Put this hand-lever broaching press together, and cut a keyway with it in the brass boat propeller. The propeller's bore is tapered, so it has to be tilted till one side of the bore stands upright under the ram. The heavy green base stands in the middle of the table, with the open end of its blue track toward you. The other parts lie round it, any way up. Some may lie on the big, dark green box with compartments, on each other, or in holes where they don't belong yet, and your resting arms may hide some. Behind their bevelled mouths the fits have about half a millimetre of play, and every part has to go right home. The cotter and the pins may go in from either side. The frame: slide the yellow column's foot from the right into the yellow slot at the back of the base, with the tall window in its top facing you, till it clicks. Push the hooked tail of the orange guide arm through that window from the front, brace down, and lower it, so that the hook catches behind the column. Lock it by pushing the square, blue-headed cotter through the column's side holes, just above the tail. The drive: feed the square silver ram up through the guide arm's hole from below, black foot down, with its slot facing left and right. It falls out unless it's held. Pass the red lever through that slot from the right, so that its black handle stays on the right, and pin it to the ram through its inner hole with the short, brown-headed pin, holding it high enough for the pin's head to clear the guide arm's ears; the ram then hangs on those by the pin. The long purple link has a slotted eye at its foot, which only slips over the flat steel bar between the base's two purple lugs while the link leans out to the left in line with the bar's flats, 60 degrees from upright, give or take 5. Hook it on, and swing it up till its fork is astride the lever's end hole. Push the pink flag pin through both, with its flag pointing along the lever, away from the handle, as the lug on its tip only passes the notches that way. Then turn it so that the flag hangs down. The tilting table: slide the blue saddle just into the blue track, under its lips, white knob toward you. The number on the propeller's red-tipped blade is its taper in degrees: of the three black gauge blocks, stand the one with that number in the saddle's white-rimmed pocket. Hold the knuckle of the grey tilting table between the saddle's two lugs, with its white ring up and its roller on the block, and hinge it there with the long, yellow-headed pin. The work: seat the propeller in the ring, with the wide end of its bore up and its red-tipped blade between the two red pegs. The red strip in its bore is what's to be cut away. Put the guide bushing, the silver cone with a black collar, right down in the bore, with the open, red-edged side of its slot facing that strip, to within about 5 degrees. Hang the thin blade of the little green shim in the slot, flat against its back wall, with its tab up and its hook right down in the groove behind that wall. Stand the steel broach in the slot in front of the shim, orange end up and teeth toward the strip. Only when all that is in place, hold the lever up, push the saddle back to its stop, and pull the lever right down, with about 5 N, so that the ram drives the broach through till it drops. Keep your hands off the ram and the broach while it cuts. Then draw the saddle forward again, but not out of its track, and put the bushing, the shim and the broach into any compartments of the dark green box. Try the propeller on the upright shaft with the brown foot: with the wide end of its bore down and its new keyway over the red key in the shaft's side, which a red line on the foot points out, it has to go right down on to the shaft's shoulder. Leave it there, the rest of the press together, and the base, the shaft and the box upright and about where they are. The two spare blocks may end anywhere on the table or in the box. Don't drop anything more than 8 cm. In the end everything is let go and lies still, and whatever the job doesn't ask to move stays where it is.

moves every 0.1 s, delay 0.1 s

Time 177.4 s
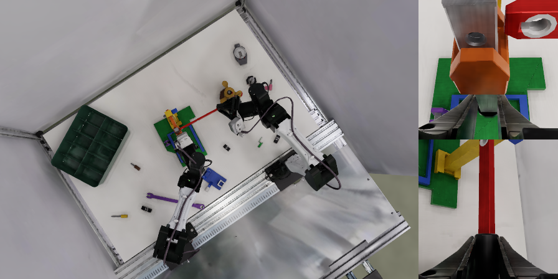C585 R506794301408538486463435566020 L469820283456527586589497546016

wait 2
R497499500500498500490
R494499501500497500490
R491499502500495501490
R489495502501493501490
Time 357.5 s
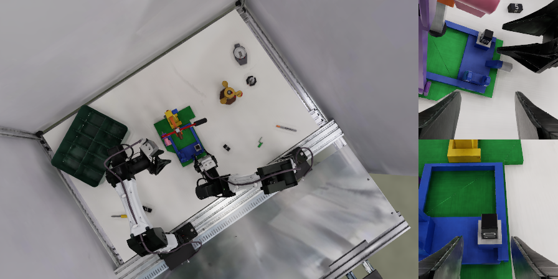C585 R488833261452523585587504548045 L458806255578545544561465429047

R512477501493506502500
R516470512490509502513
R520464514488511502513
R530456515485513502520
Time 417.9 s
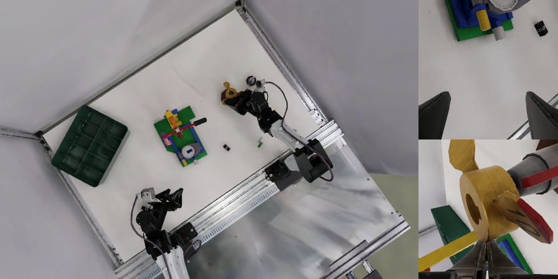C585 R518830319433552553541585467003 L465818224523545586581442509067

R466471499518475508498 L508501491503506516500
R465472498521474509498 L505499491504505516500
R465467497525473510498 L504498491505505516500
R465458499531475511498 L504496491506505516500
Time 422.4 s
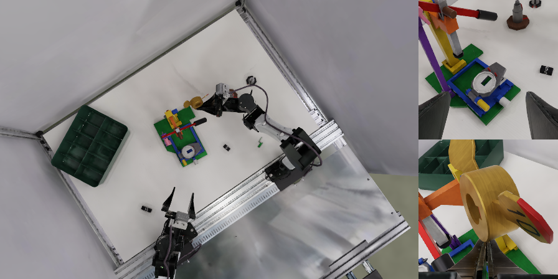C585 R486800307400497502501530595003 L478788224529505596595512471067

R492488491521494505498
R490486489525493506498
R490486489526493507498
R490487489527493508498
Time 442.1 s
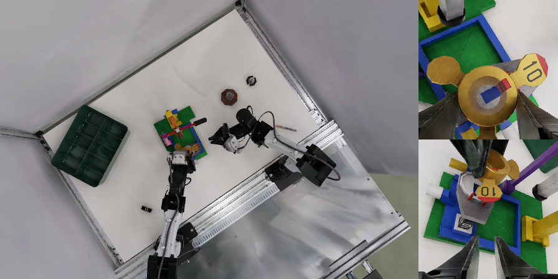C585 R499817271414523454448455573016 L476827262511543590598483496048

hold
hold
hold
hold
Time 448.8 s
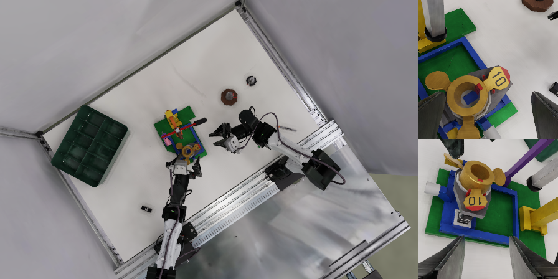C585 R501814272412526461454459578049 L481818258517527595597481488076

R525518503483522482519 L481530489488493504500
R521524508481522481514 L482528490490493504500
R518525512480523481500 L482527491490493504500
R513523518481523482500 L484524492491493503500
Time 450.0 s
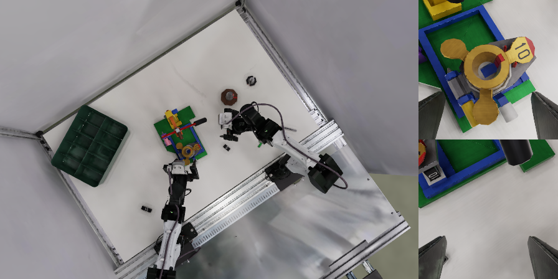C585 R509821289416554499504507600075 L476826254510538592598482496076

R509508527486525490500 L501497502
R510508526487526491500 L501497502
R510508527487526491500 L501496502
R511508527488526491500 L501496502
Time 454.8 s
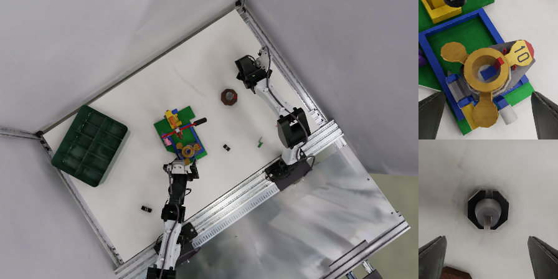C585 R548839347522587545587503452075 L476825255510538592598483496076

hold
hold
hold
hold
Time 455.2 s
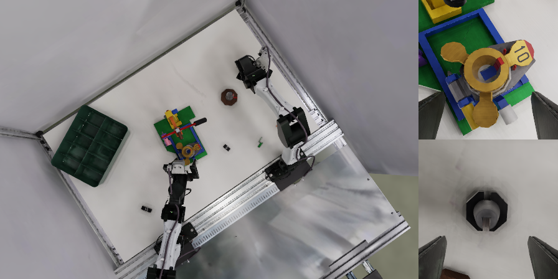C585 R549840347523587545587503451075 L476825255510538592598483496076

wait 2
R499499499500501501500
R500509503500503501500
R502516505500504501500
R502518506500504500500
R504519507
R504515507
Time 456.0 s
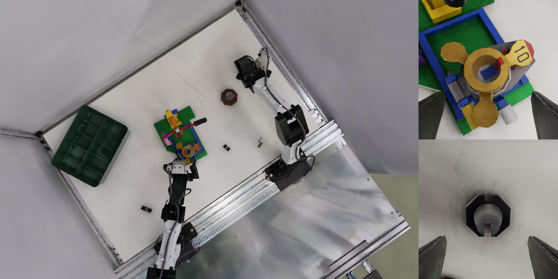C585 R548844347524587543586502449075 L476825255510538592598483496076

R505512508
R504509506
R503508506
R503508505
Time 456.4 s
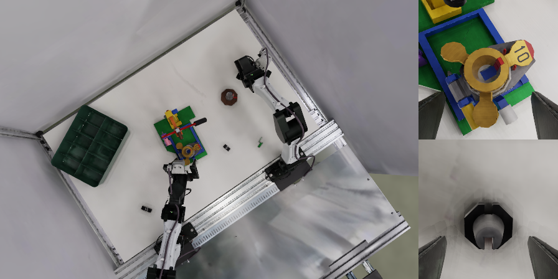C585 R549848348524587543585502448075 L476825255510538592598483496076

R504509506
R504511505
R504510504500499499500
R503506503
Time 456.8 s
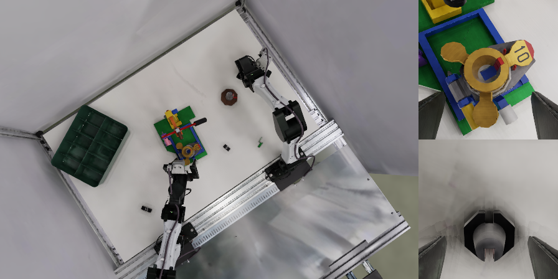C585 R550850349524587543585503447075 L476825255510538592598483496076

R503503503
R502501502
R502500502
R503500502
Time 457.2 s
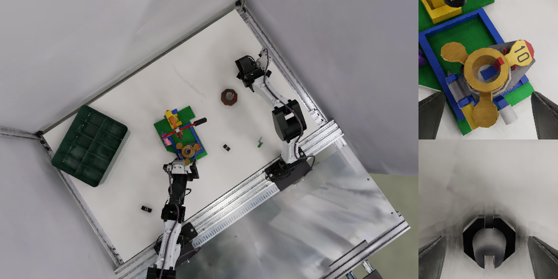C585 R550851350524587543584503447075 L476825255510538592598483496076

R503501501
R502501501
hold
hold
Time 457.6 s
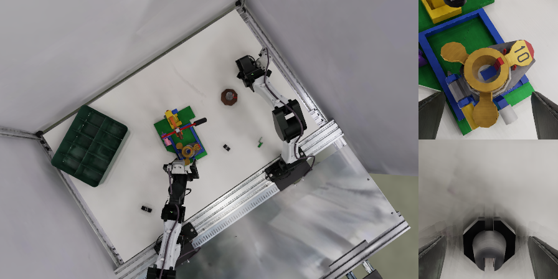C585 R550851350524587544585503447075 L476825255510538592598483496076

hold
hold
hold
R500500499500500500460
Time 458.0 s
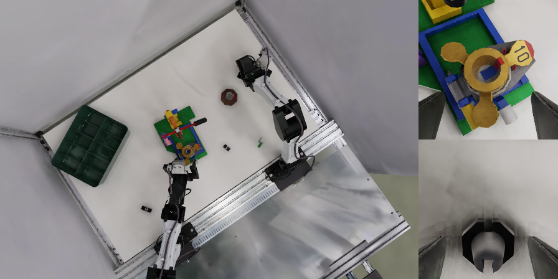C585 R550852350524587544585502448075 L476825255510538592598483496076

R500500499500500500460
R500500499500500500460
R500499500500500500460
R500499500500500500460
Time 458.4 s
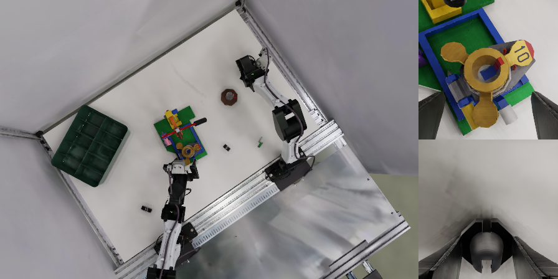C585 R550852350524587544585502448046 L476825255510537592598483496076

R500499500500500500460
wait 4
R497491503502501501490 L506499500501503505500
R495482506504502502490 L511498499503505510500
R495471504503502503490 L515497499504508514500
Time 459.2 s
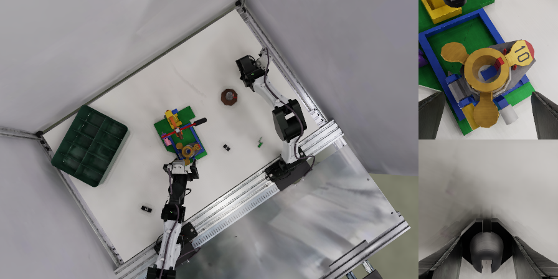C585 R550852350524587544585502448046 L476825255511537592599484495076

R496460503503502503490 L517495499504509517500
R491457494499501506490 L514495500505508518500
R487457486495501510490 L513494500505507519500
R481463472490501514490 L512492500506507519500
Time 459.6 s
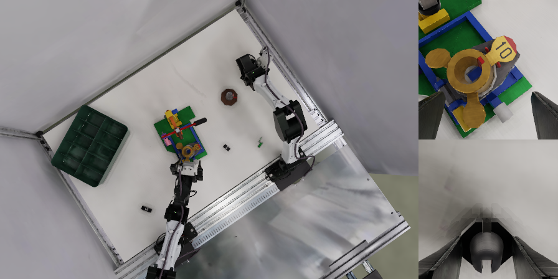C585 R551848349525588541585500448046 L482825254515537592599498484076

R475471461484501517490 L512491501506506518500
R477478465486501515490 L508491502505504514500
R475478461485502516490 L508490502506504513500
R473475459484502517490 L509490501506504514500
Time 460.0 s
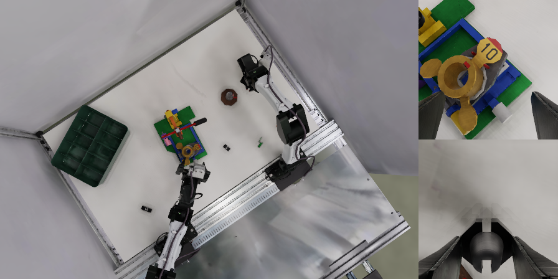C585 R549844341518594529585500447046 L485825253517536592596514477076

R474474465487502516490 L508492501505504512500
R474470461485503517490 L509491500505504513496
R474468459484505517490 L509490501506504513500
R476469464486505515490 L509490501505504511500
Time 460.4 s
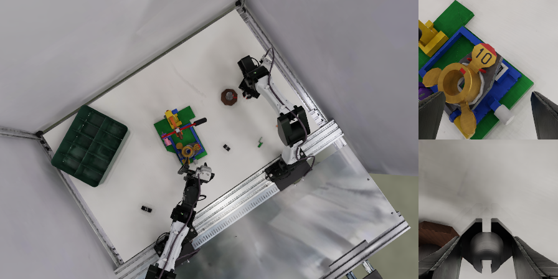C585 R545843332509599515584500446046 L488824253518535592592526472075

R475466460484506515490 L510490500506505512500
R475463457483506515490 L510489500506504513500
R477465462485506514490 L509490499505504511500
R478467457483507513490 L511490499506504512500
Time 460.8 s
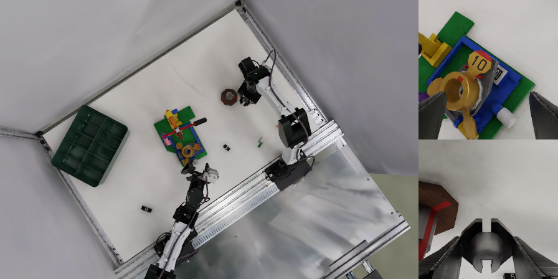C585 R542839322500600500582500443046 L491823252521533592587537467073

R478470453481507513490 L509490499506503512500
R479474452481507512490 L509490499506503511500
R475474448479508512490 L510489498506504512500
R473474445478509513490 L510488499506504512500
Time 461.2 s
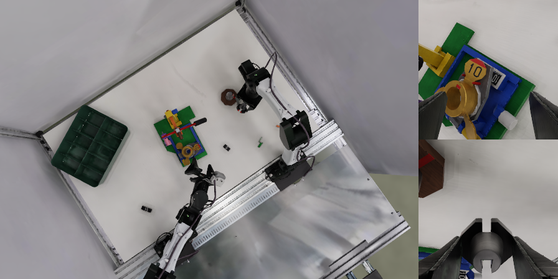C585 R538836313492599486579498439046 L494822251522532592580548464073

R474474450479509512490 L510488499506503511500
R471474449479509512490 L511488498506504512500
R470473449478510512490 L510489497506504512500
R471475451479510512490 L509490497506503511500
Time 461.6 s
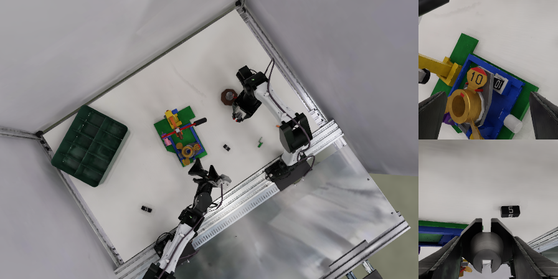C585 R532834302484595472577495436046 L497820250524531592572558462073

R471473448477510511490 L510489497506503512495
R472470448476511510490 L511487497507504512495
R475470453478510509490 L510488497507503511500
R476468451475511509490 L511488496507504512500
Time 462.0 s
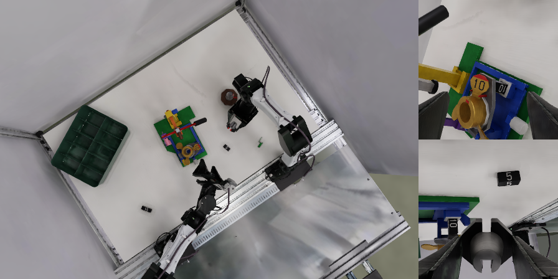C585 R526832290475588459574490433046 L500819249526529592562568461069

R477466450473512508490 L512488495507504513500
R480469457475511507490 L510489496506503511500
R480466454473511506490 L511487495507503512500
R481464456473511506490 L510487495507503512500
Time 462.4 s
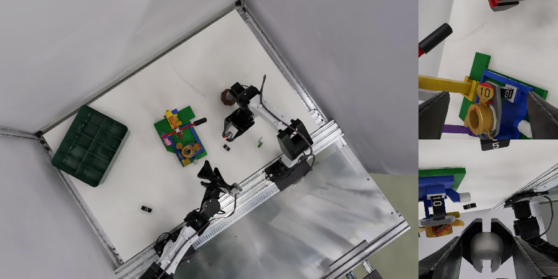C585 R521829279469579447570482431046 L503817247529528592552576461069

R484466461475510505490 L509489496506502510500
R485465464476509504490 L509489496506502510500
R487466469477509503490 L507489496506502509500
R489468470477509502490 L508490496506502508500
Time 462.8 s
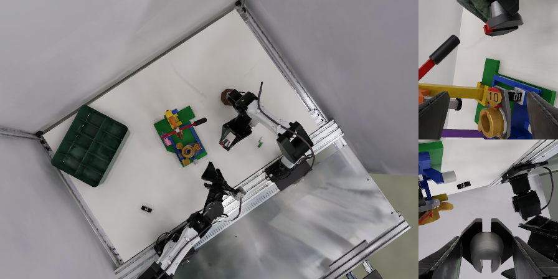C585 R518826270464569438568473431046 L506815246530526592541583462069

R491469471478508502490 L507491496505502507500
R492471477481507502490 L505492497504500505500
R492472480481507502490 L503494498503499503500
R492473482481507502490 L501495499
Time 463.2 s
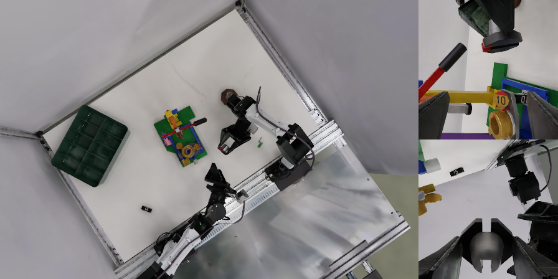C585 R517823264461562432566466432046 L508813245532525591534587464069

R493474481481507502490 L501496500
R493474481481507502490 L501496500
R492474482481507502490 L501496500
R492475485482507502490 L501497500
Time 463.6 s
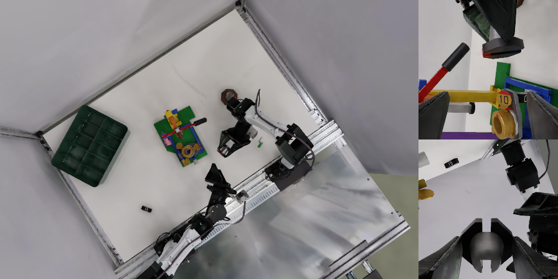C585 R516822261460556427564460434046 L508813245531525592533588465069

R492476488485506502490
R493477491488506502490
R494479493489505502490
R495479494490505502490
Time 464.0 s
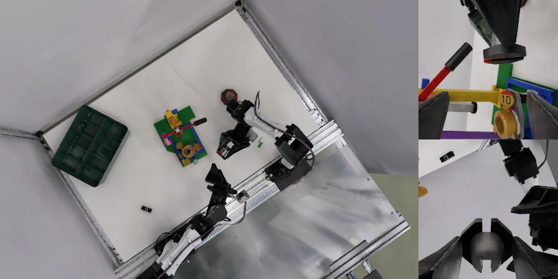C585 R515821259458551425562456435046 L508812245530524592534588467069

R495480494491504503490
R495480494491504502490
R496482494491504502490
R497485495492503501490
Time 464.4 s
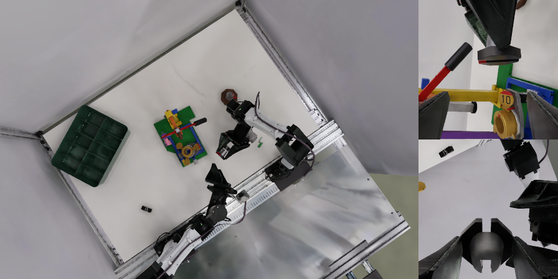C585 R514819258456549425562456435046 L508812245530524592534588467069

R498490497494502501490
R499494499496501500490
R499498500
R500500500
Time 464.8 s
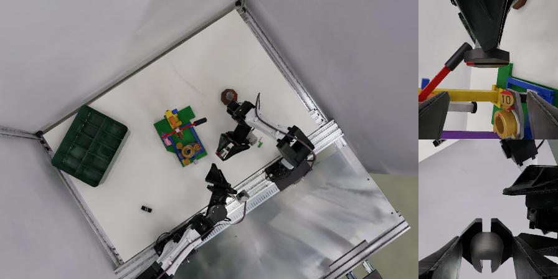C585 R514816257454544423561452437046 L508812245530524592534588467069

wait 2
R500502501
L500505502498501501500
L500509503497501501500
L501510511497501501500
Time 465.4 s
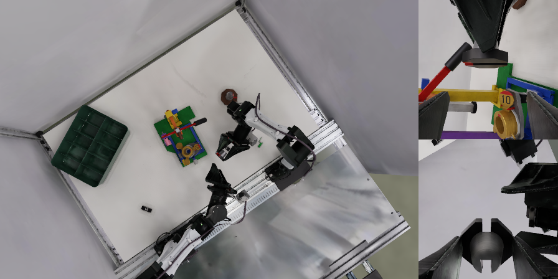C585 R514816257454544423561452437046 L508812245530524592533588466069

L501509516497501500500
L501505518
L502500518
L504497514
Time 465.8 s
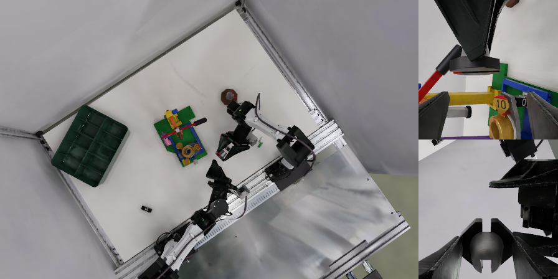C585 R514816257454544423561452437046 L508815249529528592532587463069

L504497513
L502498509
L501498509
L501498509502501499500
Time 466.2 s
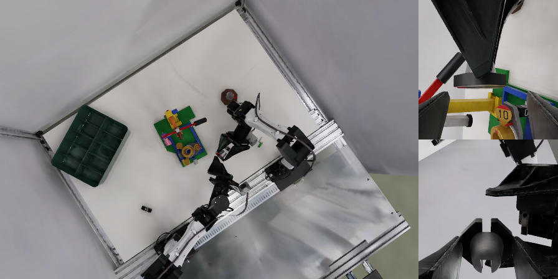C585 R514816257454544423561452437046 L510815252530527591533587463069

L501497511
L501498510
L501497508
L500496505
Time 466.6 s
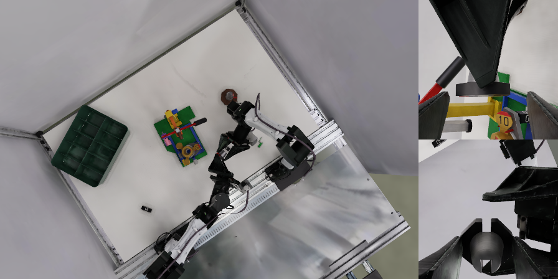C585 R514816257455544423561452437046 L511815254531526592534587464069

L498497503
L497499502
L497499502
L497499502
L498499502
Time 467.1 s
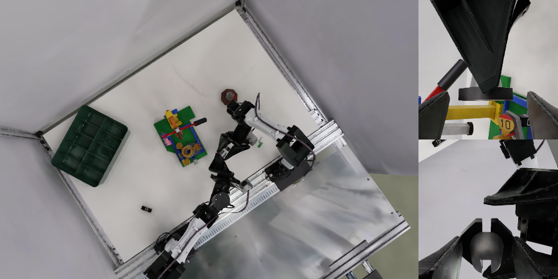C585 R514816257455544423561452437046 L511814255531525592534587464069

hold
hold
L500500500500500500460
L499500500500499500460
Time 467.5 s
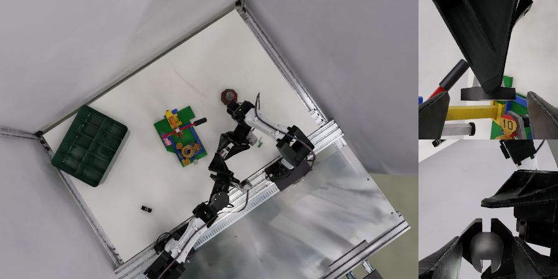C585 R514816257455544423561452437046 L511814255531525592534587464064

L499500500500499500460
L499500500500499500460
L499500500500499500460
L500500500500500500460
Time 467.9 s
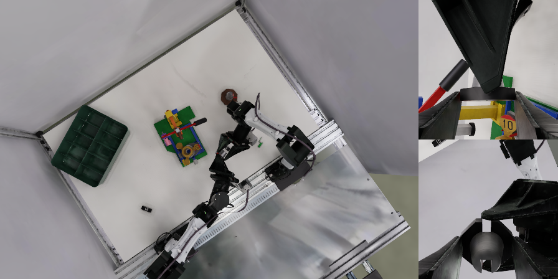C585 R514816257455544423561452437046 L511814255531525592534587464046

hold
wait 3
R500500500500501500514
R499500500500501500514
R500500500500500500513
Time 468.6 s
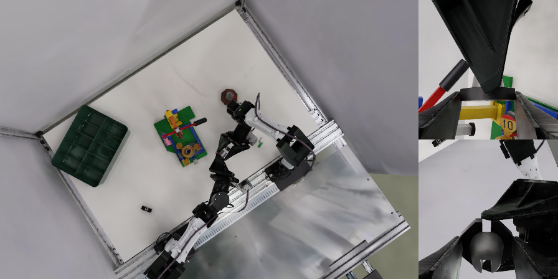C585 R514816257455544423561452437051 L511814255531525592534587464046

hold
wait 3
R499501504501500500500
R497502509503500500500
R501500514
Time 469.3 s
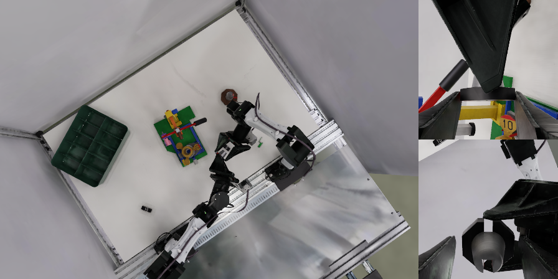C585 R514816257454545423561453436059 L511814255531525592534587464046

R505498518
R511496518
R513495517
R513494513
